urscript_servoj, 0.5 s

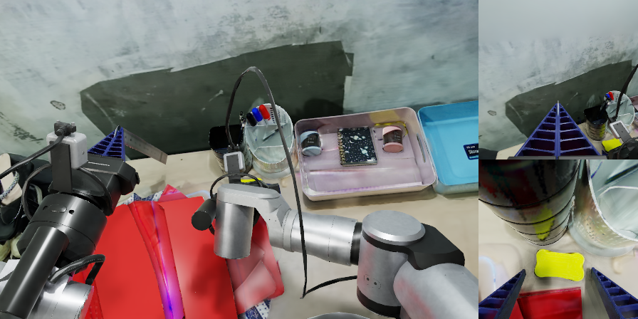R joints -63 -9 58 -60 -15 70 -15, 526 -11 25, 61 -9 -79, -14 -99 0, 94. L joints -31 44 -3 -133 30 64 74, 520 149 396, 91 -36 -21, -40 -90 -19, 2. Camera 134 -53 864, 50 4 -87, -24 -95 -19
servoj([-1.1009, -0.1553, 1.0044, -1.0475, -0.2599, 1.2250, -0.2565]) # right
rq_move(24) # right
servoj([-0.5427, 0.7744, -0.0590, -2.3259, 0.5195, 1.1202, 1.2832]) # left
rq_move(250) # left

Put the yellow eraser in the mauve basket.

servoj([-1.1155, -0.1263, 1.0118, -0.9508, -0.2627, 1.1662, -0.2680]) # right
rq_move(122) # right
rq_move(255) # left
